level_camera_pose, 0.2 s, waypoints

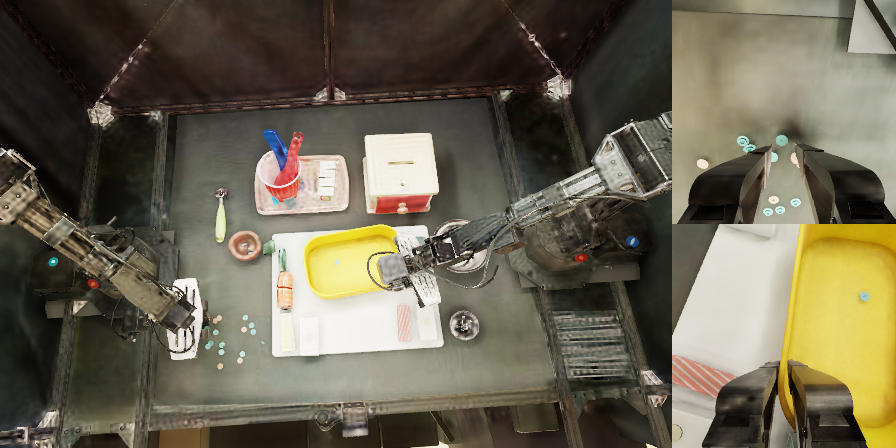R 104 925 220, -53 83 -16, -32 -3 95, 5. L -282 952 139, 1 100 -1, -10 1 99, 20. Camera 976, -1 93 36, 100 1 0
R526731305447583484468497595005 L429738285501600499490501599020

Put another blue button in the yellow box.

R526731305447583484468497595000 L428739285500600500490500600020
